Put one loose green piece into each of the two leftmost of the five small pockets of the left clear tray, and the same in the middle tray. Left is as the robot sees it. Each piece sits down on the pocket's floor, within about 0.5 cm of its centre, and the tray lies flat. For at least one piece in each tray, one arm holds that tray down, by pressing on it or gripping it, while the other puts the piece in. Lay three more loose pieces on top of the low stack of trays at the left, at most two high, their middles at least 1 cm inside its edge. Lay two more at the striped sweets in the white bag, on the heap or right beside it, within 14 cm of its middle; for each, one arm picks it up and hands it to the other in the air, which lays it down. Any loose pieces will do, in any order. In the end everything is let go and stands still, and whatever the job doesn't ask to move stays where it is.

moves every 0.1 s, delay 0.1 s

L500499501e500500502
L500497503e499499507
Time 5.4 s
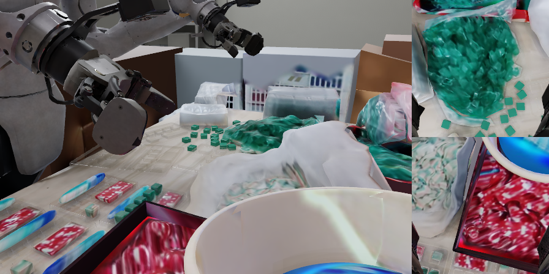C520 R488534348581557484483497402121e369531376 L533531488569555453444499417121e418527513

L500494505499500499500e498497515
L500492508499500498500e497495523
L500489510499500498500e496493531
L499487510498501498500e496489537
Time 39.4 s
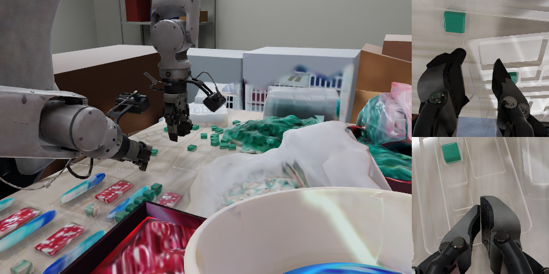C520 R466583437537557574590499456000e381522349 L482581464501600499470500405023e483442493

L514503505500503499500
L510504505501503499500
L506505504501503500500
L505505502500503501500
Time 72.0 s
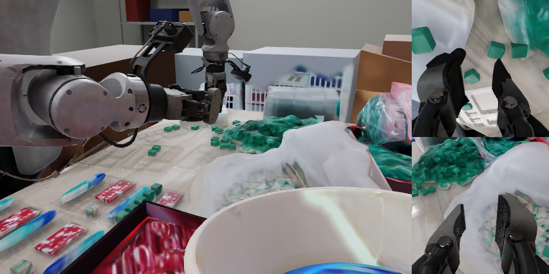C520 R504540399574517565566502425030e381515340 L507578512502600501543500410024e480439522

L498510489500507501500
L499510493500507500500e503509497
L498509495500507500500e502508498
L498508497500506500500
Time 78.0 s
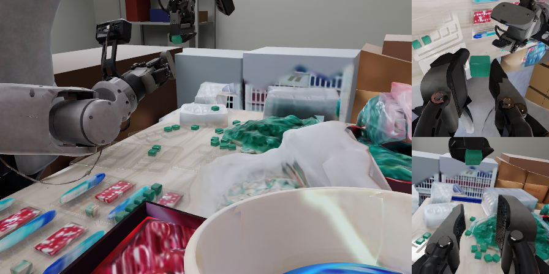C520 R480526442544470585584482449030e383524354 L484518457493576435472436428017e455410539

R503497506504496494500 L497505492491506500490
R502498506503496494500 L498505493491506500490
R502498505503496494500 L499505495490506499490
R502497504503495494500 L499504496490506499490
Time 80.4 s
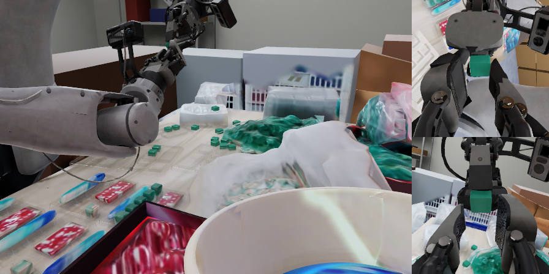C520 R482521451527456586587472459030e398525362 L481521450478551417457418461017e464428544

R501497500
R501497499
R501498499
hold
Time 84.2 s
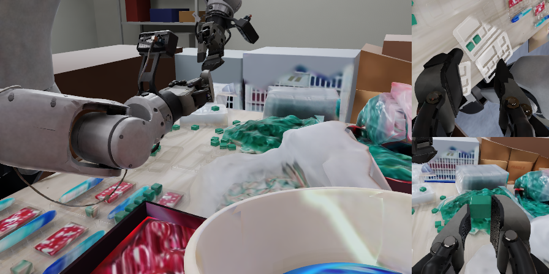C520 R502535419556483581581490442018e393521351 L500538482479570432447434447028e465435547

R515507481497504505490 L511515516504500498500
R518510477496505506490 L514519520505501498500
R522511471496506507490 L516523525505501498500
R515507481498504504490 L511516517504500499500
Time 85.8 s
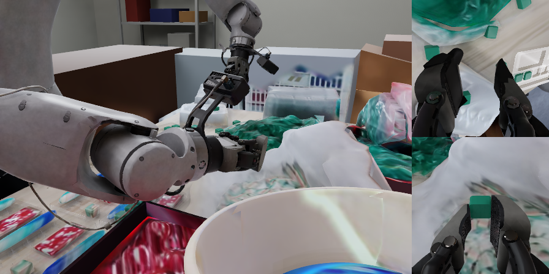C520 R525561392575521563564503423018e404517351 L521568514485588455437457436028e475457538

R508523496495508510490 L509521514508502497500
R507520498495508510490 L507522513509502496500
R505517500495508511490 L505520509509502496500
R504512500494508511490 L501516504509502497500
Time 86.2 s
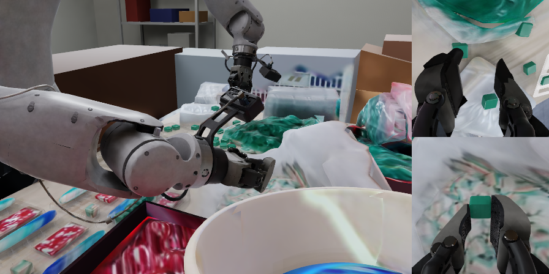C520 R527569389577536552554504416018e404518353 L525575519489593465433467433028e477460535

R504510501495508511490 L499514501509503497500
R503507502495508510490 L499511499508503497500
R503506502495508510490 L500508499508502497500e507491486
R502504503495508510490 L500506499508502496500e507489484
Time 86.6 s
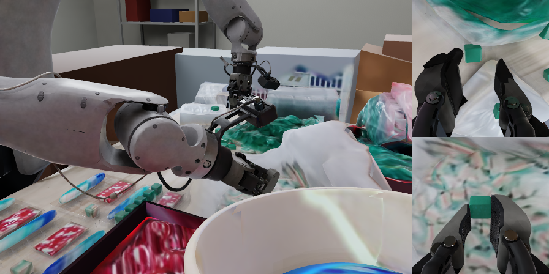C520 R528575387575555536541504409018e406518355 L525582520493597478430480432028e479459531

R502503503495508511490 L500505501509503496500
R503501504495508511490 L499505501509503497500
R504501504494508510490 L499505499509502497500
R504502504494508510490 L500504499509502497500
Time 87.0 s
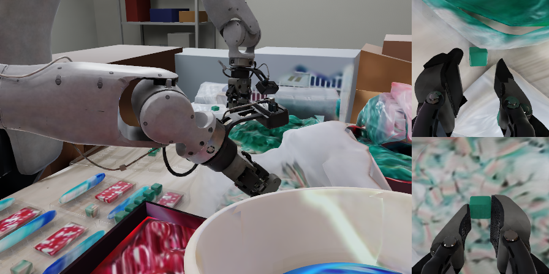C520 R528577386569568523530502405018e408518358 L525584521498599490427491432028e481456527

R503503504494508510490 L499504499508503497500
R502501504497504506490 L500502499505502498500
R502499505 Le502497493
Le502498495
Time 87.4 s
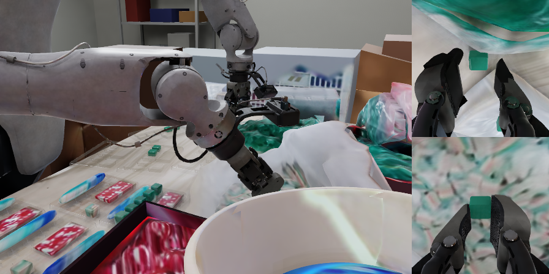C520 R529577387563576513521499402018e413517362 L525586520501600499425500434028e482455524

hold
R500501502
R500501502
hold
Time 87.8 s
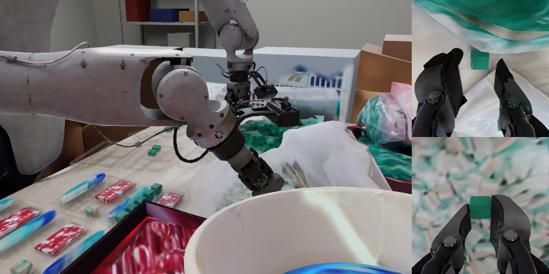C520 R529577387563576513522499402018e414517362 L525585521501600499425500434028e482455522

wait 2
R500502501 L500502500500502500500
R500505500 L501505500500503500500
R500505500 L501507501
R500505500 L500509501
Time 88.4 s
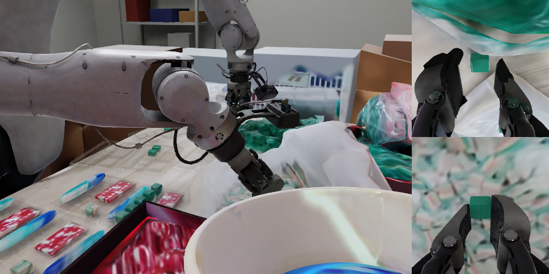C520 R529578387563576514522499402018e414517362 L526586520501600499424500435028e482455522

R500504501 L500509500
R500503500 L499506500
R500503500 L499502500
R500505500 Le502499492
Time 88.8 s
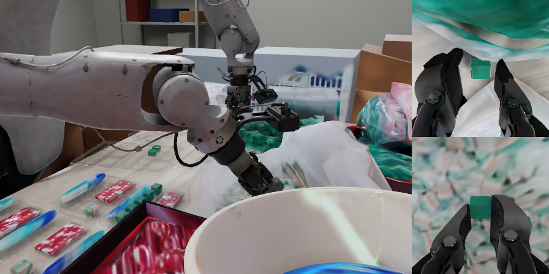C520 R529580387563576514522500402018e414517363 L526589520501600499424500436028e483458521

R500504500 Le502499492
hold
hold
hold
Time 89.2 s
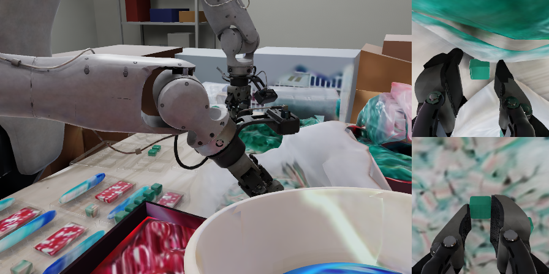C520 R529581387563576514522499402018e414517363 L526589520501600499424500436028e483457520

hold
R500500500500500500514 L500501500500500500472
R500500500500500500513 L500500500500500500472
R500500500500500500511 L500500500500500500483
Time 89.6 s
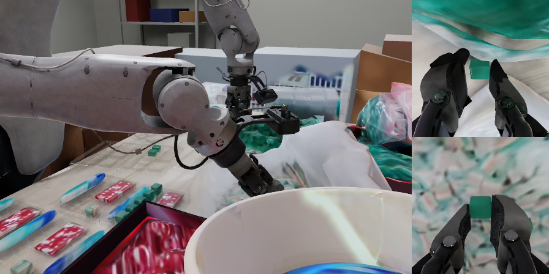C520 R529581387563576514522499402023e414517363 L525589520501600499424500436017e483457519

L500500500500500500483
L500500500500500500483
L500500500
hold
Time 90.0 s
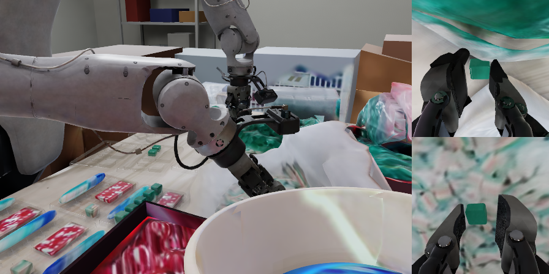C520 R529581387563576514522499402030e414517363 L525589521501600499424500436017e483457519

R499493500 L500493500
R499485500 L500485500
R500483499 L501473500500504500490
R500486497 L500465502500507500490
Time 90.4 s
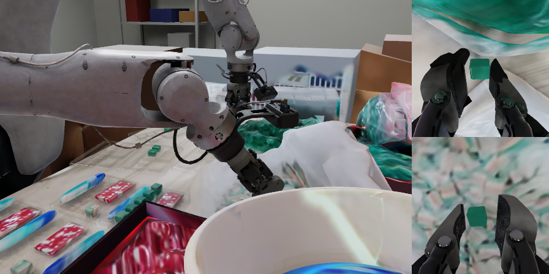C520 R528577388563577514522499403030e414517362 L525584520500600499422500437017e482453520

R500492497 L501476501500505499490
R499492498 L489483504500504499490
R498490498 L474484507500506500490
R498490498 L475484507500505501490
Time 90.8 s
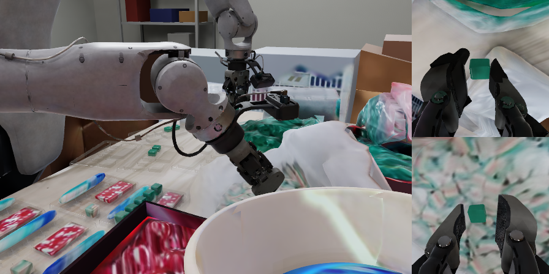C520 R528574388563576514522499402030e413517361 L522576521501600499418501443017e481444523

R497489497 L475490507500506500490
R496488498 L470496509500508499490
R498490498 L475500507499505501490
R496491498 L480500505499504501490
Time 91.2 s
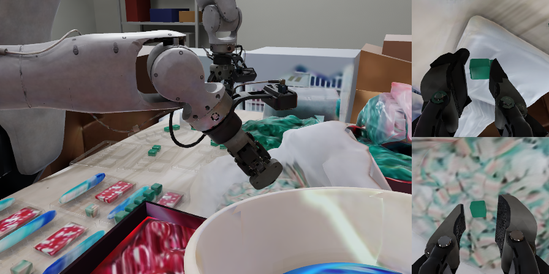C520 R527570388563576514522499402030e412517359 L511573524501600499413500451017e478437527

R494489497 L481499506500507500490
R494486497 L478500507500508500490
R494486498 L482500505500508500490
R494486498 L485501504500509500490
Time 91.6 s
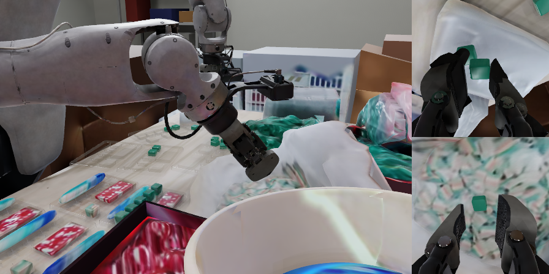C520 R525566388563576514522499402030e410517357 L504573527501600499408500460017e476434529

R493486498 L488502503500509500490
R494486497 L491503503500508500490
R494486498 L493504502500508500490
R494486498 L495505502500509500490
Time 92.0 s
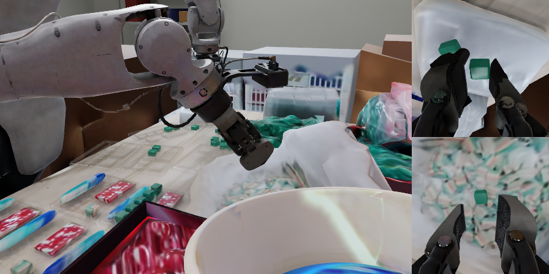C520 R522560387563576514522499402030e409517355 L500574528501600498404501473017e476434529

R494488498 L495505502501508501490
R495491497 L497504501501505500490
R496493498 L498503501500505500490
R497493498 L498503501500505500490
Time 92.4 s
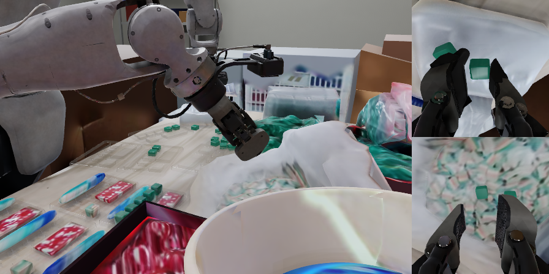C520 R520557387563576514522499402030e407517354 L499575528501600498402501482017e477435528

R496493498 L498504501500505501490
R497495498 L499503501500504500490
R497494498 L499503501500505500490
R497493498 L498504500500507500490
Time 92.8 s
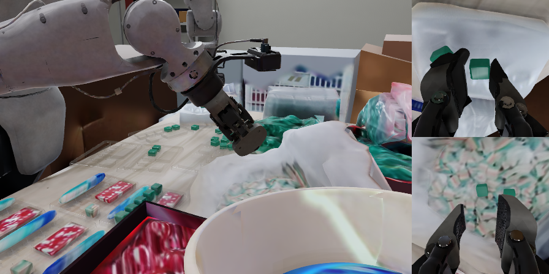C520 R519555387563576514522499402030e407517353 L498576528500600498401500487017e477435528

R498495498 L498504501501505500490
R499498498 L499502501
R500499498
hold
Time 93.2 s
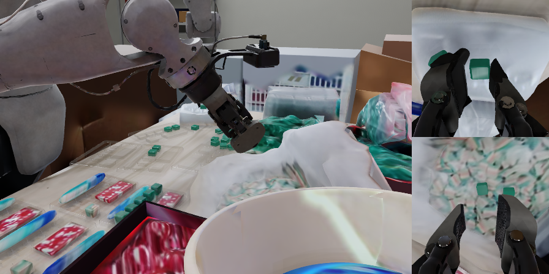C520 R519554387563576514522499402030e407516353 L498577528501600498400500492017e478436527

hold
L499500501500500500514
L499500501500500500509
L500500500500500500507
hold
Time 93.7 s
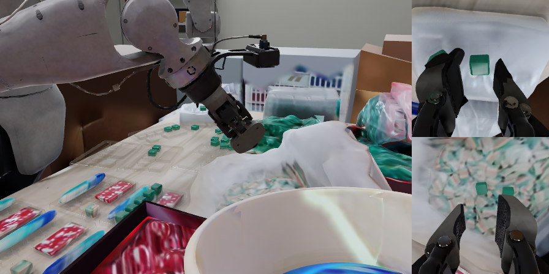C520 R519553387563576514522499402030e407516352 L498577528500600499400500493026e477436527

hold
hold
L500493499
L499486498
L496489484500505500500
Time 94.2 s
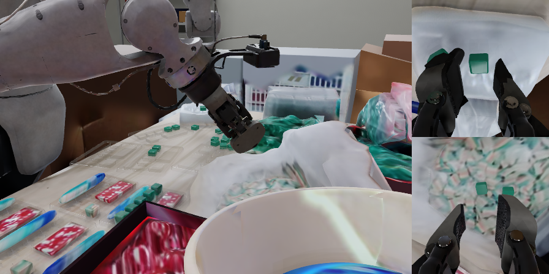C520 R519553387563576514522499402030e407516352 L497575528500600499400500492026e477434526

L492496470500509500500
L492500474499507500500
L493504479499507500500
L493507479500509500500
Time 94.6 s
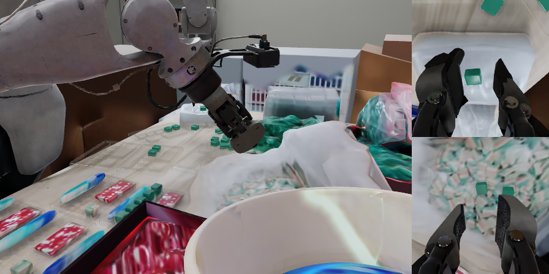C520 R519553387563576514522499402030e407516352 L495574519501600498400501502026e478433522

L492510478500511501500
L493512483500512501500
L495513490500511501500
L497512493500511500500
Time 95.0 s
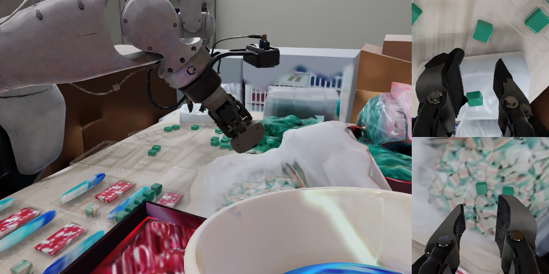C520 R519553387563576514522499402030e407516352 L492579512500600498402500518026e480436518

L499510496500511500500
L498509496500511500500
L499508497500511500500
L499507497500511500500
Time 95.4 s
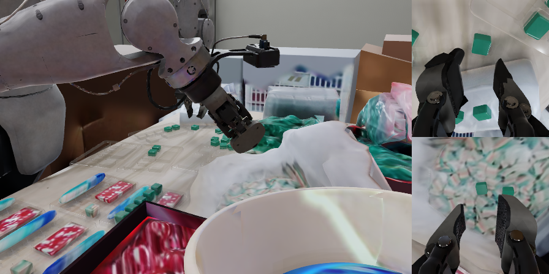C520 R519553387563576514522499402030e407516352 L492582511500600499405500532026e482438515

L500506498500511500500
L499506499500511500500
L499506499500511500500
L499506499500510501500
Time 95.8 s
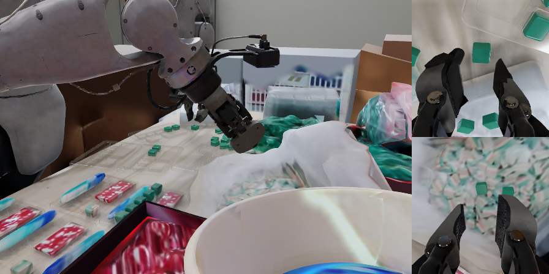C520 R519553387563576514522499402030e407516352 L492584510500600498412501548026e483441511

L500504499500506501500
L500501501
hold
hold
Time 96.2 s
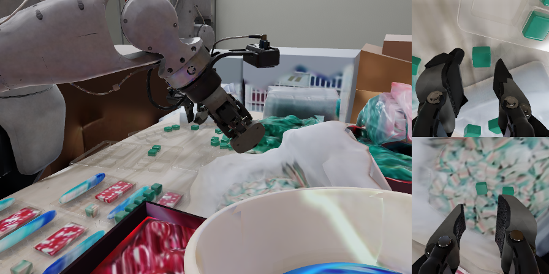C520 R519553387563576514522499402030e407516352 L492585510499600498415500553026e483442510

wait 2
L499502500500499500500
L499505500500498500500
L499507500
L500508500
L500508500
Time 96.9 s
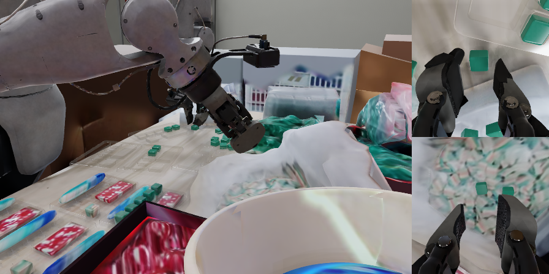C520 R519553387563576514522499402030e407516352 L491587510499600498414500552026e484443510

L500505500
L501502500
hold
hold
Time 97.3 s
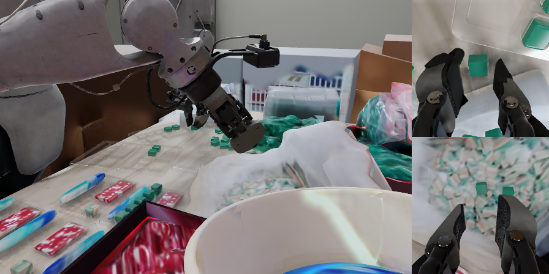C520 R519553387563576514522499402030e407516352 L491589510499600498414500552026e484445510

hold
L500501499500499499474
L500501500500500499474
L499500500500500500484
